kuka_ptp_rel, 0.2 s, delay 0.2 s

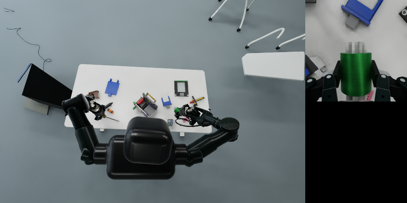R joints 62 -55 -7 102 76 -33 2, 327 -257 86, 25 22 -94, 73 -68 4, 49. L joints -92 26 73 -76 -55 -15 25, 281 348 54, -14 -11 -98, 95 -28 -10, 16. Camera 10 -45 1283, 31 0 -95, 2 -100 1

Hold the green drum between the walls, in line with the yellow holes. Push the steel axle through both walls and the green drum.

R: PTP_REL {A1 2.33, A2 0.89, A3 -0.28, A4 0.40, A5 -2.34, A6 -0.91, A7 -2.85}
R: GRIP(6.9)
L: PTP_REL {A1 -0.66, A2 -0.42, A3 -1.05, A4 -1.12, A5 -3.98, A6 3.16, A7 1.23}
L: GRIP(0.0)
